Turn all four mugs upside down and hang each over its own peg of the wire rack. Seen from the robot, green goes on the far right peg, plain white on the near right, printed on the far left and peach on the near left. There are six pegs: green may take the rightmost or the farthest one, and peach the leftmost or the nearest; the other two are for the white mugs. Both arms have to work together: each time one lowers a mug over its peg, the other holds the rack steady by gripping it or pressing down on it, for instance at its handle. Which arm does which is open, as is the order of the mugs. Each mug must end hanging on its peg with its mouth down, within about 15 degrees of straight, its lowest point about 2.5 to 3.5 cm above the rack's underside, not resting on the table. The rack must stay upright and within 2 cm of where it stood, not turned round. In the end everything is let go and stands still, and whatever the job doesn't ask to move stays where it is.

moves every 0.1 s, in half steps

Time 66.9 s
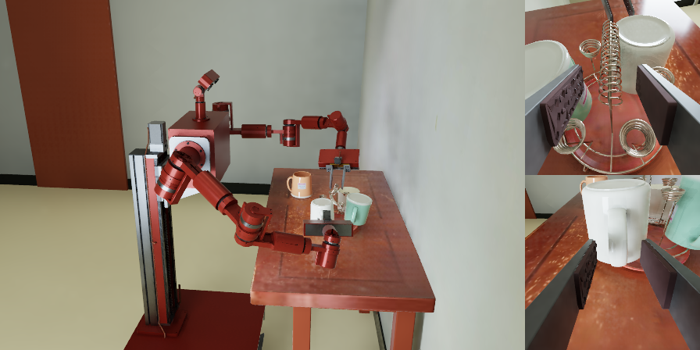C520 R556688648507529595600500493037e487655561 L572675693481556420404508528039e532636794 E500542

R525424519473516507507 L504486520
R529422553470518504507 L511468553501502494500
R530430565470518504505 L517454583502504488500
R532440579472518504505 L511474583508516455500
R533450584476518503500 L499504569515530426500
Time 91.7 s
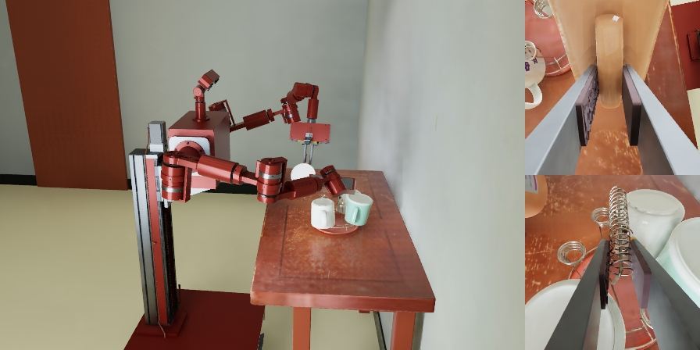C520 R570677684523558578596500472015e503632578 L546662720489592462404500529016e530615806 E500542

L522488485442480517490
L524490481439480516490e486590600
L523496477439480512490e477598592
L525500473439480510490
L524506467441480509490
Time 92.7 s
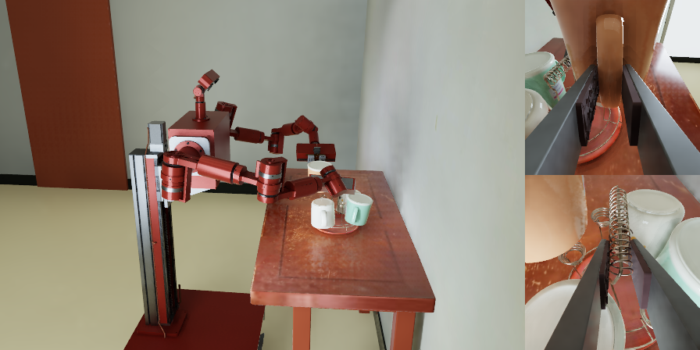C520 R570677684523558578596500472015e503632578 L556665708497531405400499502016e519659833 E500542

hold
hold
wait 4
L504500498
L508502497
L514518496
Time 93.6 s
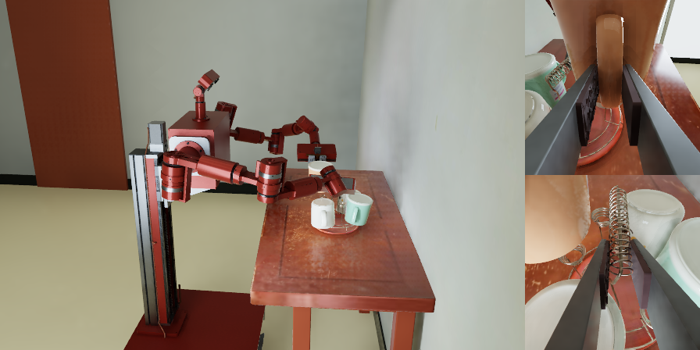C520 R570677684523558578596500472015e503632578 L557665708497531405400499502016e519660833 E500542

L517532494498500498490
L506548497498500496490
L496558502496500497490
L493562505496500497490
L493562505496498497490
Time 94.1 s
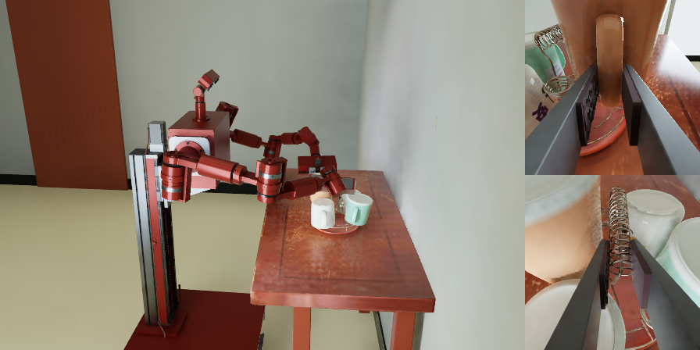C520 R570677684523558578596500472015e503632578 L558679708499528404400503502016e515668832 E500542

L493560505496500497490
L493562507495500495490
L493552505
L492542503496500499490
L496524500
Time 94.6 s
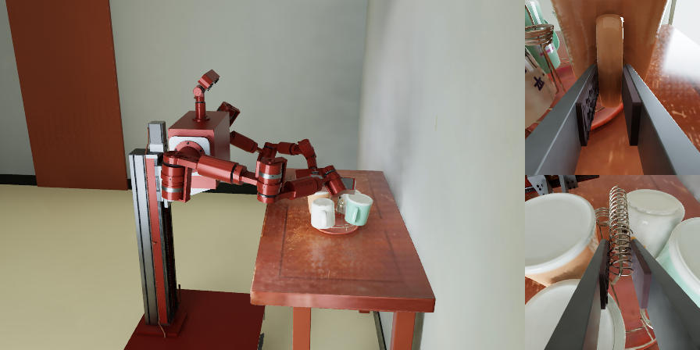C520 R570677684523558578596500472015e503632578 L557692709500524403400508502016e509677831 E500542

L496514500
L498504500
hold
hold
hold
L500500500500500500520
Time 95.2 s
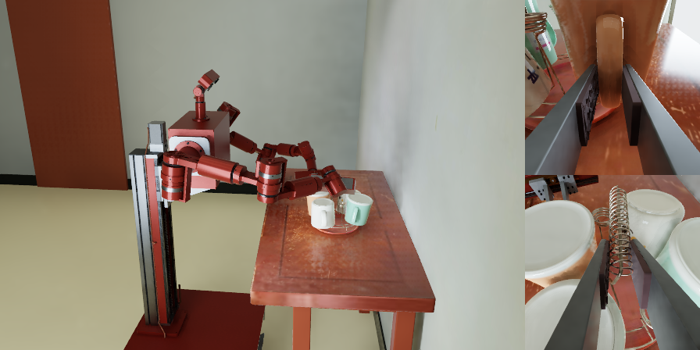C520 R570677684523558578596500472015e503632578 L556693709500524403400507502019e509678831 E500542

L500500500500500500520
L500500500500500500512
hold
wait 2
L499498508
L500496518
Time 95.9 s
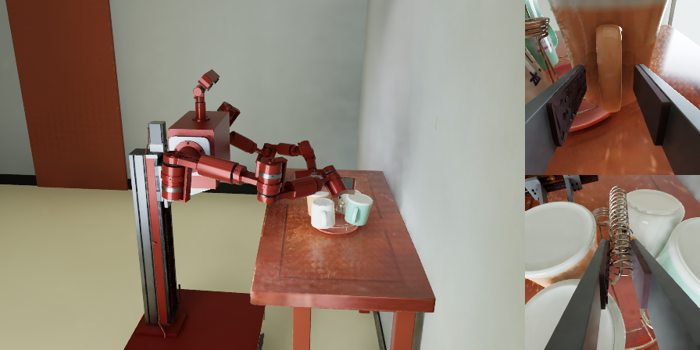C520 R570677684523558578596500472015e503632578 L557692710500523403400507502035e508678833 E500542

R500500500500500500526 L500488548
R500500500500500500526 L499478577
R499494492500500500517 L502456582500500500512
R496490484 L502436576500500500512
R489466457 L502436548500500498517
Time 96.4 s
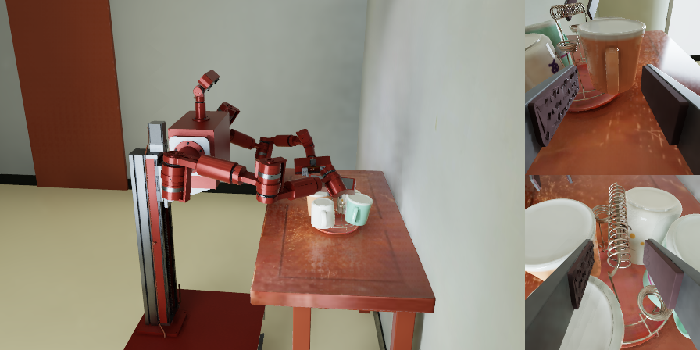C520 R570676681523558578596500472040e502631576 L557681728500523403400508502051e504673843 E500542

R480446436 L501450522500500500513
R484424433500502500510 L499474508
R485410439500502500510 L500494504
R491424463500500498513
R498440480500500498510
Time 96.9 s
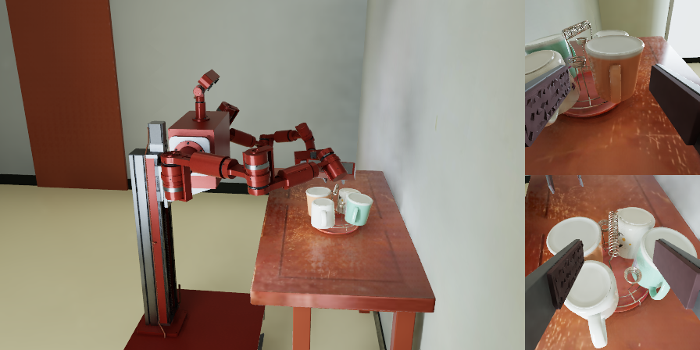C520 R566657667524558578596499472058e496621566 L557676730500523403400508502060e505670846 E500542

R497470494
R500492500
hold
hold
hold
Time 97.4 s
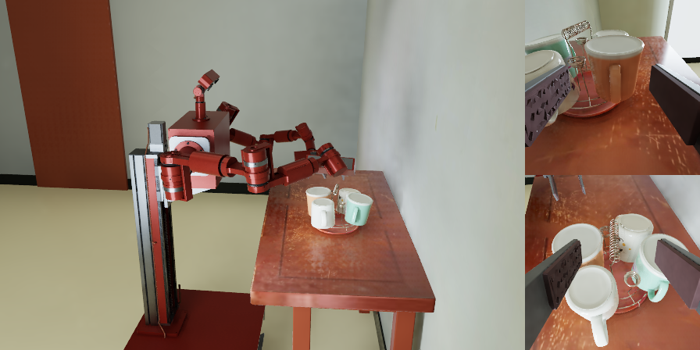C520 R566654667524557578596499472060e495619566 L557676730500523403400508502060e505670846 E500542

hold
hold
hold
hold
hold
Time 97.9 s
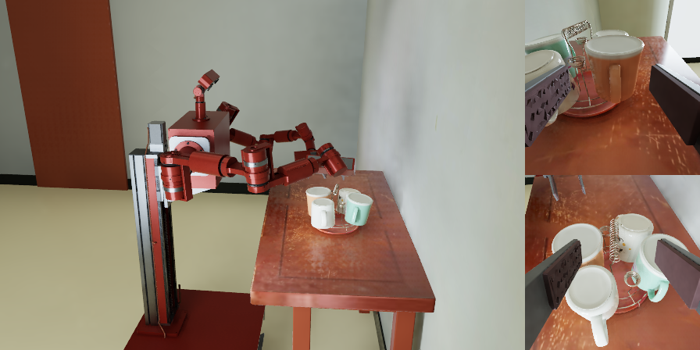C520 R566654667524557578596499472060e495619566 L557676730500523403400508502060e505670846 E500542

hold
hold
hold
hold
hold
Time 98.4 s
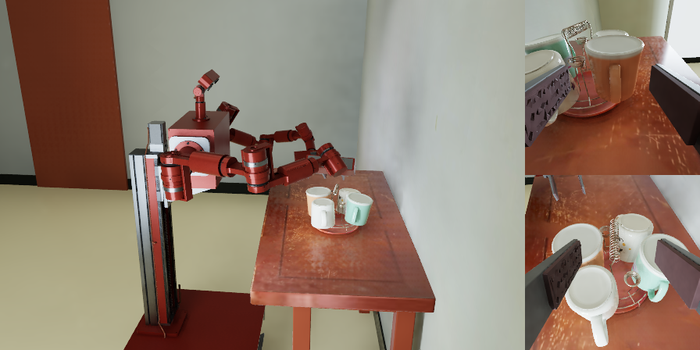C520 R566654667524557578596499472060e495619566 L557676730500523403400508502060e505670846 E500542

done
